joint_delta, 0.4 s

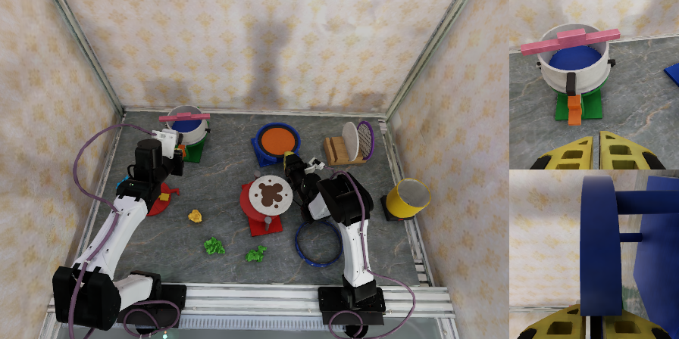R joints 20 131 46 86 -2 90, 483 -116 80, 92 38 -1, -1 0 -100, 6. L joints -4 71 55 -15 0 2, 394 245 224, 83 -12 -54, -15 -99 0, 0. Camera -108 11 995, 50 -1 -87, 1 -100 2

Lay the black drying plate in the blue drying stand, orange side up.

R502489498477502498514
